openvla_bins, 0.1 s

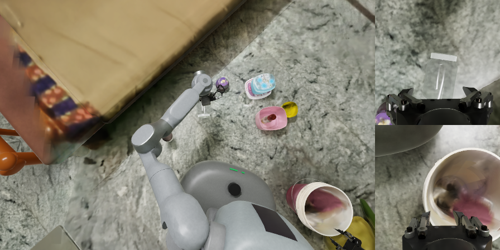R 692 517 926, -4 -2 100, 50 -87 0, 46. L 100 -138 1165, 12 14 98, -97 24 8, 97. Camera 1305, -1 -12 -99

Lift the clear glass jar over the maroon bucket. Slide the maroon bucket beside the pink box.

126 129 128 128 128 127 119 130 128 128 128 128 130 255
